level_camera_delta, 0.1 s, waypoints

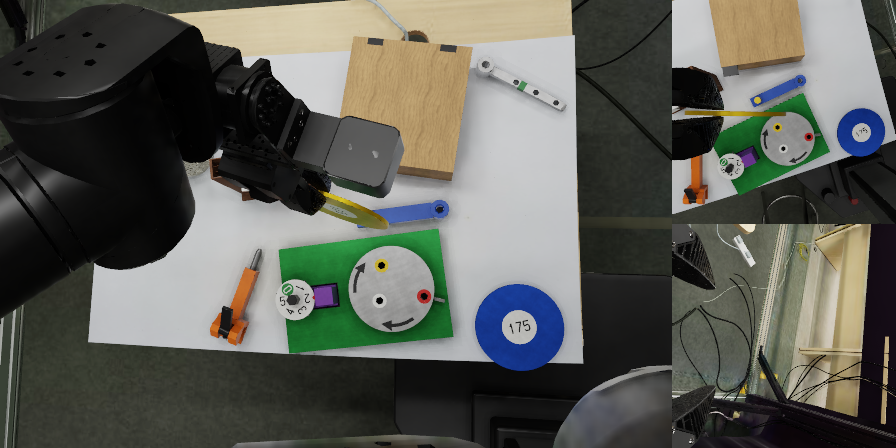R 560 670 323, -20 57 80, 97 0 24, 92. L -117 587 97, 13 98 -14, -34 -9 -94, 5. Camera 865, -17 98 10, 99 17 0

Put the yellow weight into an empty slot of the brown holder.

L460479525505483506495
